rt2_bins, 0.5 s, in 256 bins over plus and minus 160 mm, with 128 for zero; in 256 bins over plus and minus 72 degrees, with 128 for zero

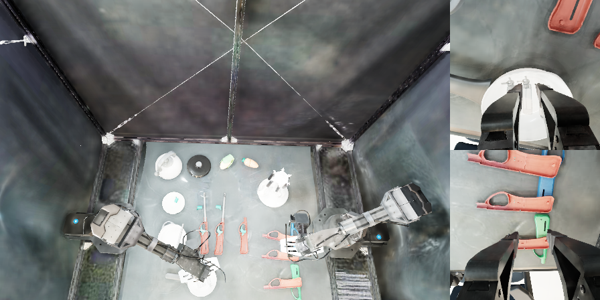R -91 -250 132, 0 0 -100, 1 -100 0, 31. L -167 106 29, 1 2 -100, 36 -93 -2, 15. Camera -206 45 1264, 42 -2 -91, 2 -100 3

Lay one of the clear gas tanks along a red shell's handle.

0 128 128 128 128 128 128 128 124 126 127 126 129 128 191
